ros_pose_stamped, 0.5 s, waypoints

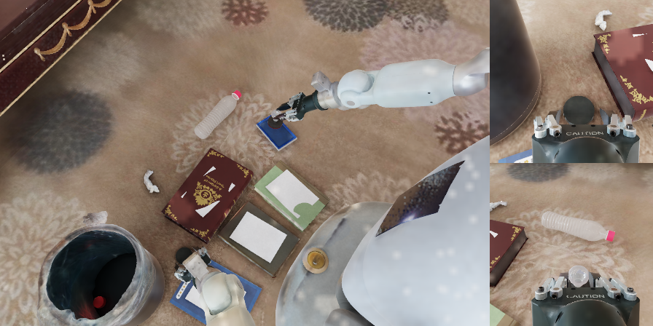R 502 -371 121, 66 25 -71, 35 -94 0, 33. L 462 169 11, 63 -11 -77, -16 -99 0, 67. Camera 183 233 1100, 27 -36 -90, -80 -60 0
right_pose: {position: {x: 0.5019, y: -0.3710, z: 0.1214}, orientation: {x: -0.910, y: -0.166, z: -0.375, w: 0.068}}
right_gripper: {position: 0.0332}
left_pose: {position: {x: 0.4615, y: 0.1690, z: 0.0115}, orientation: {x: 0.938, y: -0.075, z: 0.337, w: 0.030}}
left_gripper: {position: 0.0674}

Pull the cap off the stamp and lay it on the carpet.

right_pose: {position: {x: 0.5019, y: -0.3710, z: 0.1214}, orientation: {x: -0.909, y: -0.166, z: -0.375, w: 0.068}}
right_gripper: {position: 0.0195}
left_pose: {position: {x: 0.4525, y: 0.1772, z: 0.0376}, orientation: {x: 0.937, y: -0.086, z: 0.338, w: 0.032}}
left_gripper: {position: 0.0267}
